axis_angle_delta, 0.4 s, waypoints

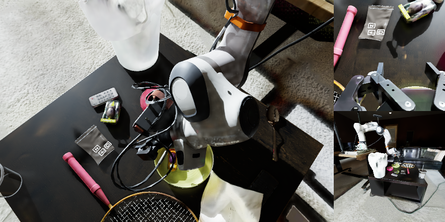R 634 97 78, 33 -52 -79, -93 -31 -19, 75. Camera 731 295 682, -30 -33 -89, -74 67 0

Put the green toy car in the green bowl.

position: 0.0 -7.3 1.1; rotation: 0.55 -0.03 -0.84 31.1; gripper: 7.4
